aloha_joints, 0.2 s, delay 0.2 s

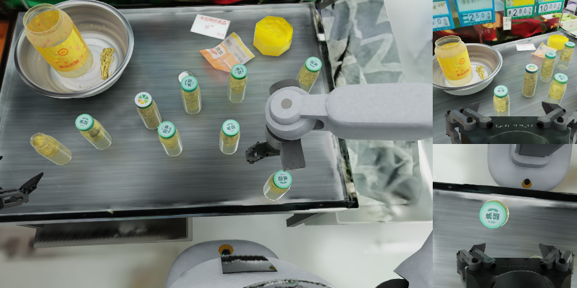R joints 41 55 -88 118 -3 17 -67, 340 -107 193, -1 0 -100, -9 100 0, 89. L joints 143 -52 -114 -122 -53 34 52, 308 460 344, 76 -31 -57, -39 -92 -2, 102. Camera 96 43 1015, 34 -1 -94, -4 -100 0
[2.489, -0.900, -1.985, -2.121, -0.918, 0.594, 0.899, 1.00, 0.707, 0.964, -1.533, 2.059, -0.046, 0.298, -1.175, 0.88]

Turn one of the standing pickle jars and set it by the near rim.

[2.489, -0.900, -1.985, -2.121, -0.918, 0.594, 0.899, 1.00, 0.619, 1.225, -1.442, 1.662, 0.268, -0.286, -1.234, 0.88]
